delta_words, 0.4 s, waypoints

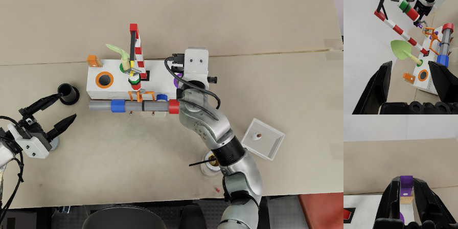R 53 747 379, 5 33 94, 100 1 -6, 17. L -224 701 230, 77 10 63, 35 76 -55, 53. Camera 924, 0 96 29, 100 0 0

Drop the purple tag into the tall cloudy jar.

R right 21 up 17 near 118 tipnear 1 ccw 26 close 17 L right 0 open 1
